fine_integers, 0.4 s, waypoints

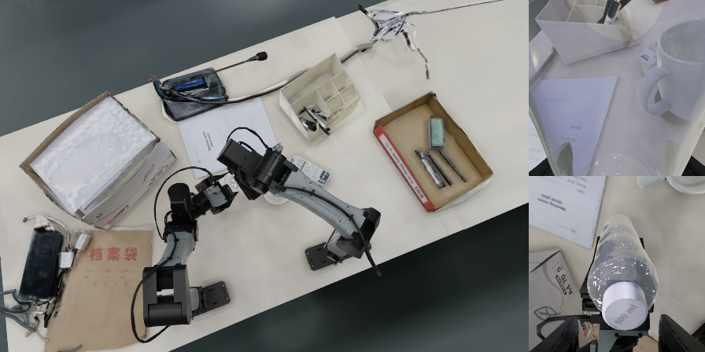R 255 -23 271, 25 20 -95, -92 -26 -30, 51. L 291 13 116, 32 -88 -34, -93 -23 -28, 58. Camera 3 11 1331, 22 -8 -97, -34 -94 0
25525,-2321,27098,-22663,16835,-1135,5101,29052,1288,11558,16118,-15344,13947,5771

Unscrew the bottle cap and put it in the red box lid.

25557,-2092,25272,-22801,16922,-1122,4992,29027,1296,11537,16122,-15317,13959,3774
